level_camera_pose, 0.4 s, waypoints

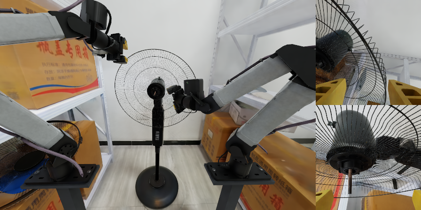R 84 167 610, -36 14 92, 42 91 3, 82. L -157 -53 597, 32 21 92, 2 -98 21, 44. Camera 1127, 0 32 95, 100 -2 0
R521542403464514592542591503082 L461487399532521592502402521044

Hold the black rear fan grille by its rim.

R500541410455499589523597512082 L467485401526510596475405516044
